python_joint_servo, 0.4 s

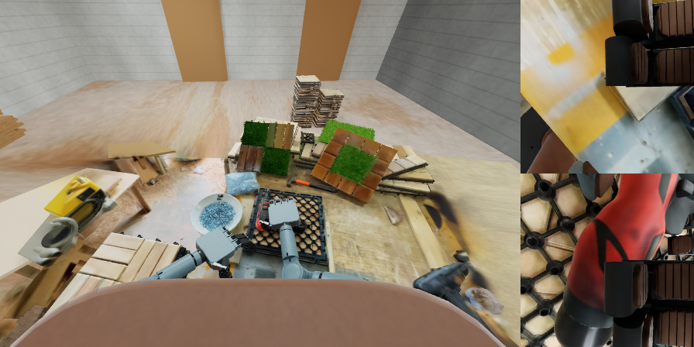R joints 123 -108 1 36 -58 -66 -74, 470 -72 47, -2 -10 -99, -93 37 -2, 70, tips -72 -65 114, -91 -146 119, -69 -161 116, -14 -80 57, 5 -92 52. L joints -62 -109 -97 103 -70 -56 -82, 297 92 44, -26 2 -97, 88 -41 -24, 116, tips -78 56 118, -105 187 106, -79 197 103, -12 82 61, 8 92 53. Torso joints 184. Base. Camera 56 0 711, 73 0 -68, 0 -100 1
right.servo_j([2.142, -1.880, 0.011, 0.621, -1.018, -1.161, -1.298])
right.gripper.move(0.070)
right.move_thumb(-0.072, -0.065, 0.114)
right.move_index(-0.091, -0.146, 0.119)
right.move_middle(-0.069, -0.161, 0.116)
right.move_ring(-0.014, -0.080, 0.057)
right.move_little(0.005, -0.092, 0.052)
left.servo_j([-1.075, -1.902, -1.699, 1.798, -1.216, -0.973, -1.429])
left.gripper.move(0.116)
left.move_thumb(-0.078, 0.056, 0.118)
left.move_index(-0.105, 0.187, 0.106)
left.move_middle(-0.079, 0.197, 0.103)
left.move_ring(-0.012, 0.082, 0.061)
left.move_little(0.008, 0.092, 0.053)
torso.move(0.184)
base.move(0.000, 0.000, 0.000)

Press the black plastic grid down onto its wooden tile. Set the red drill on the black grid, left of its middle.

right.servo_j([2.137, -1.866, 0.013, 0.651, -1.022, -1.169, -1.311])
right.gripper.move(0.095)
right.move_thumb(-0.074, -0.060, 0.117)
right.move_index(-0.100, -0.163, 0.117)
right.move_middle(-0.077, -0.178, 0.113)
right.move_ring(-0.014, -0.080, 0.059)
right.move_little(0.005, -0.092, 0.053)
left.gripper.move(0.120)
left.move_thumb(-0.078, 0.057, 0.118)
left.move_index(-0.105, 0.186, 0.106)
left.move_middle(-0.079, 0.196, 0.103)
